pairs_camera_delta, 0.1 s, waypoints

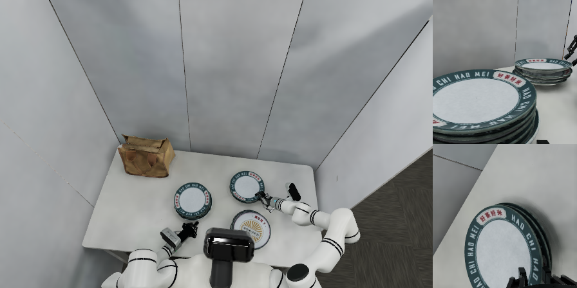R 222 278 1373, -40 -1 92, 50 84 22, 25. L -101 409 1344, 60 -41 69, 76 55 -34, 0. Camera 1387, 2 -54 -84

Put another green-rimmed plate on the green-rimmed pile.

R: position x=+18 y=+6 z=-7 rotation rx=-0.4 ry=+1.1 rz=+0.0 grip=+1 | L: position x=+0 y=+0 z=+1 rotation rx=+0.0 ry=+0.5 rz=+0.5 grip=+1
